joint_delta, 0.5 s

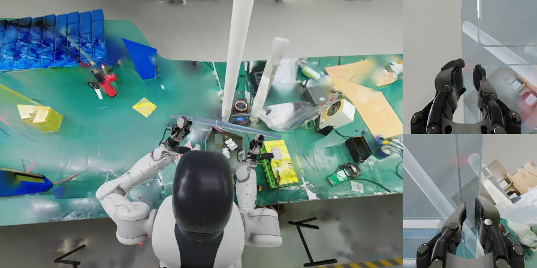R joints -90 -90 94 -94 -51 -17 -36, 480 -318 288, 80 -26 54, 17 -76 -63, 12. L joints 53 -48 -40 -111 105 41 16, 435 71 511, 45 -52 73, 17 -75 -64, 12. Camera 2 -17 1330, 41 2 -91, 4 -100 -1

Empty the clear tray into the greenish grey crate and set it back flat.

R495494498506491487467488 L539490464489519492531488
